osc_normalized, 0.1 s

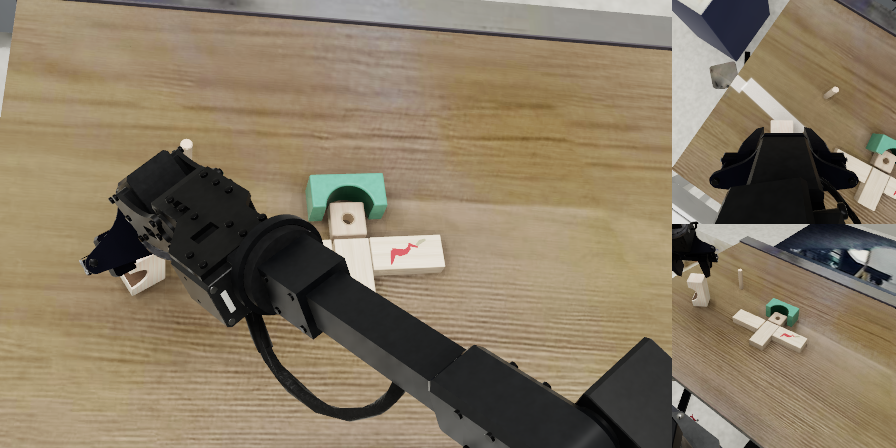R 272 205 87, 32 20 -93, 52 -85 0, 44. Camera 0 185 710, 41 -16 -90, -4 -99 15

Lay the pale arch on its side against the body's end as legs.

[-0.006, -0.002, -0.073, -0.008, 0.007, 0.001, -0.61]
